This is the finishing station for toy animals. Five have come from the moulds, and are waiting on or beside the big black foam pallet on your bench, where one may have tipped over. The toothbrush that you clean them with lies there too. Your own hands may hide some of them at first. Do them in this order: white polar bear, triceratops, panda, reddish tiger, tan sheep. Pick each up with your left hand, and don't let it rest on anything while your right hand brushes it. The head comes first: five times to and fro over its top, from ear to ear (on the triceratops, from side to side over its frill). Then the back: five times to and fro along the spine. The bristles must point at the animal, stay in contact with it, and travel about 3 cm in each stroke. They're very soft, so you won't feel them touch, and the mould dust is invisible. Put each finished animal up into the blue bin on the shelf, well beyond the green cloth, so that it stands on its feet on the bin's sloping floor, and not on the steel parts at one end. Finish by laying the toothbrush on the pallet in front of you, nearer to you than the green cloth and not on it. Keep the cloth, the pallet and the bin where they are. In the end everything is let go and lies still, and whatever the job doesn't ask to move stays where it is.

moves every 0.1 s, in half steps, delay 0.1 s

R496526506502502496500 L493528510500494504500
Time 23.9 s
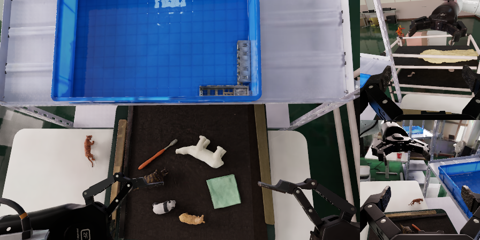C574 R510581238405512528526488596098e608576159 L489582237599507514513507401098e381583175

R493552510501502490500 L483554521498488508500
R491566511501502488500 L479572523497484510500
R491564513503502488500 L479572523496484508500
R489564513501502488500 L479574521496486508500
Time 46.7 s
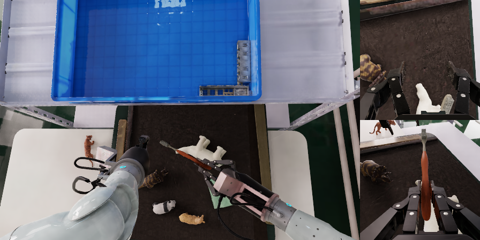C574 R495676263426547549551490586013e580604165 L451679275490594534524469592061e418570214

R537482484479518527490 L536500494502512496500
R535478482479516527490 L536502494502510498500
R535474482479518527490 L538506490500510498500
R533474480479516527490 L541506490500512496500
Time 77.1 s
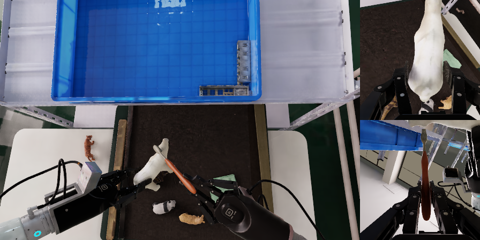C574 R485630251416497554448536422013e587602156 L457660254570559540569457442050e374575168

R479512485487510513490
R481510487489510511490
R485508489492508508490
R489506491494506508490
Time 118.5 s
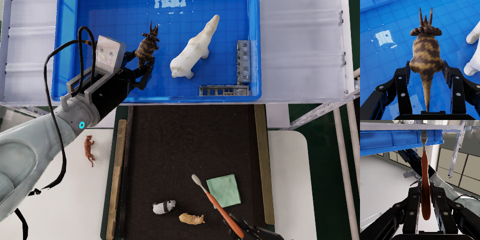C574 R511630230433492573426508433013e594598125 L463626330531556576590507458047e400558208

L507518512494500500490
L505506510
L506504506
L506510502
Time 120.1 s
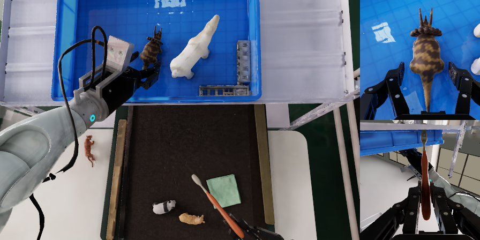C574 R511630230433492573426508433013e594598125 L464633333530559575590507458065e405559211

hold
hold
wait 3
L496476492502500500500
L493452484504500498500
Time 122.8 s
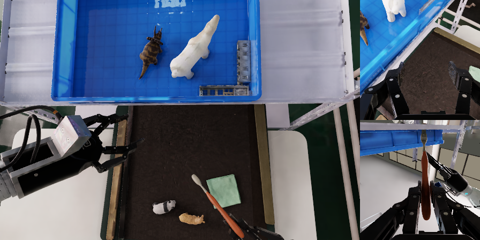C574 R511630230433492573426508433013e594598125 L460622279566560546557501418065e375555184

L488534459
L488534463496504500500
L492540456500506502500
L489552447498506502500
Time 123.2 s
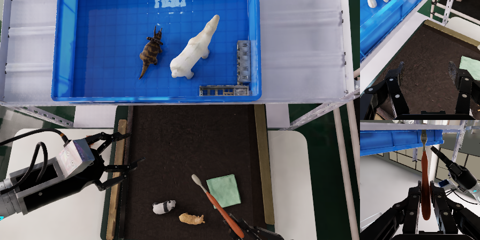C574 R511630230433492573426508433013e594598125 L459630270568561542552501415065e373558179

L492538460
L490536462498502500500
L491540454500506500500
L489552445496506500500
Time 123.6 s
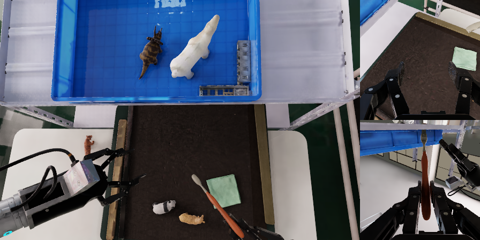C574 R511630230433492573426508433013e594598125 L459637262569561539549501413065e371559174

L490538462
L490538464498502500500
L492542456500506502500
L489554445498506502500
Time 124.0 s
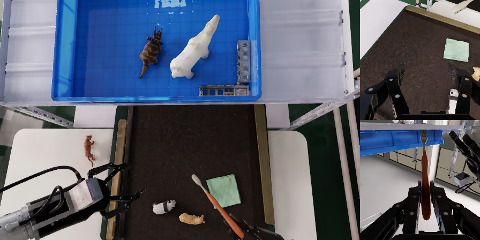C574 R511630230433492573426508433013e594598125 L458646251571562534543500410065e370562170

L492536462
L490540460496502502500
L491544454498504502500
L491550446498506502500
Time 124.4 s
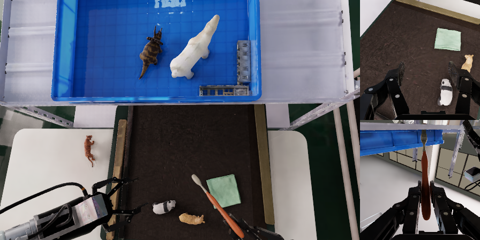C574 R511630230433492573426508433013e594598125 L457654242572562531539500408065e369563167

L490538462
L490540464498502502500
L490546459500504502500
L489556447498504502500
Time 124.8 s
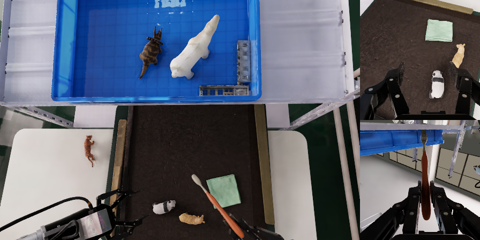C574 R511630230433492573426508433013e594598125 L457662233572563528535501406065e369565164

L494540462
L496548472496502500500
L499560478
L503568474498504500500
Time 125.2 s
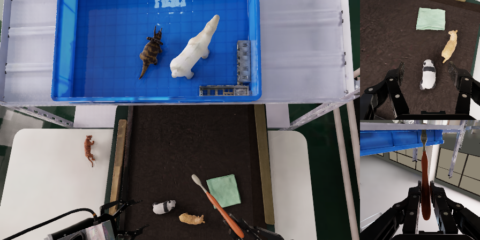C574 R511630230433492573426508433013e594598125 L455672226572564526533501405065e370569163

L505550478
L506540492
L506538502
L506538502
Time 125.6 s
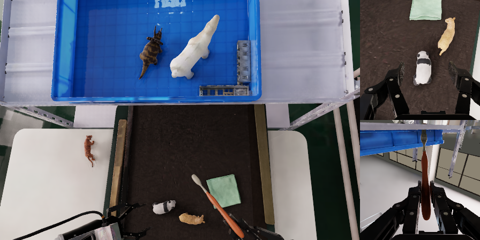C574 R511630230433492573426508433013e594598125 L456681223573564524531501405065e372575163

L508528504
L506522504
L504518504
L502514504
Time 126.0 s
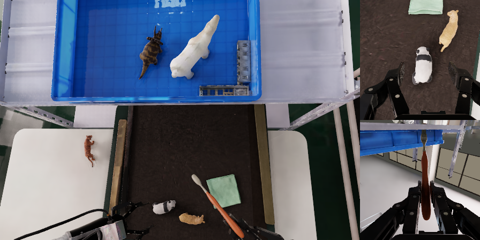C574 R511630230433492573426508433013e594598125 L456688223573564524531500405065e376581165

L502514504
L502514506
L502514504
L500508504
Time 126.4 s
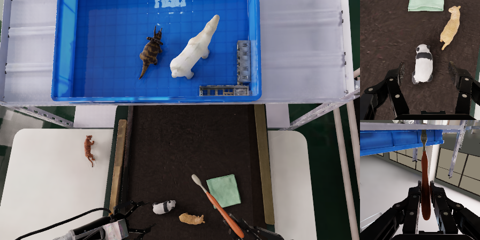C574 R511630230433492573426508433013e594598125 L457691223573564524531500405065e377584165

L500504502
hold
hold
L498498504
L498498506
L498500504
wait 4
L502514502
L506530504
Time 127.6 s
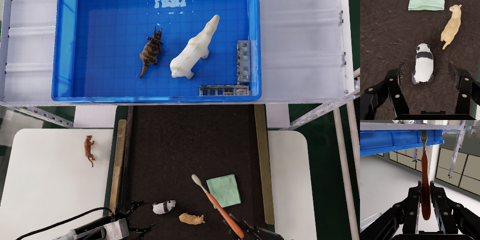C574 R511630230433492573426508433013e594598125 L457692223573564524531500405065e378585165

L512542501
L514542497
L514536497
L512520497
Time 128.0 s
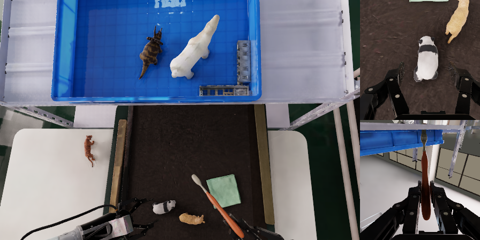C574 R511630230433492573426508433013e594598125 L457700224572564524531501405065e383591168

L510516497
L506516500
L506516500
L508514500
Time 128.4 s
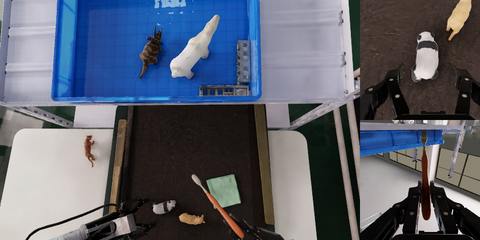C574 R511630230433492573426508433013e594598125 L458704224573564524531500405065e387595169

L506514500
L506514502
L506512502
L506506502
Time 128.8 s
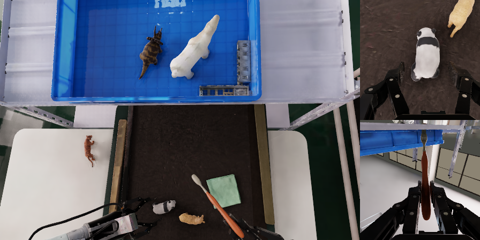C574 R511630230433492573426508433013e594598125 L459707224573564524531500405065e390597170

L506502500500500500460
L504500500500500500460
L498502498500500500460
L496502498498500500460
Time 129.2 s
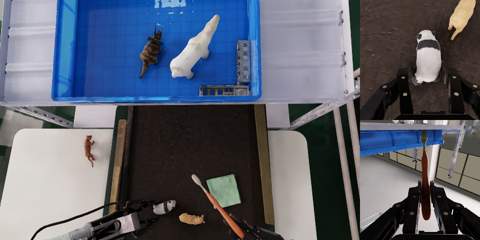C574 R511630230433492573426508433013e594598125 L460707225573564524531500405041e391598171

L498502498498500500460
L498502498500500500460
hold
hold
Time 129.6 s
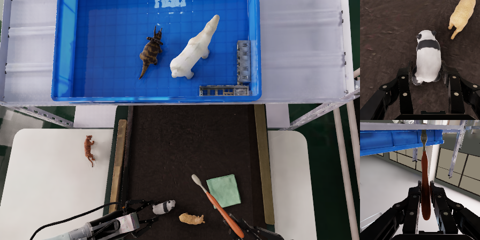C574 R511630230433492573426508433013e594598125 L460707225573564524531500405041e391598171

hold
hold
L500474498
L500446500
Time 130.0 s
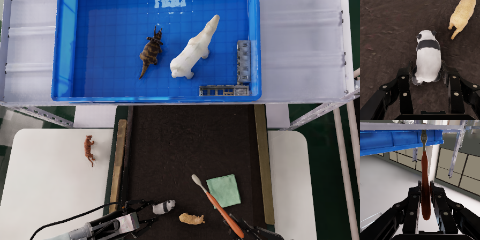C574 R511630230433492573426508433013e594598125 L460706225573564524532499405041e390597171

L497426510500496498490
L491426521496492496490
L495428522496492494490
L500430538493488490490
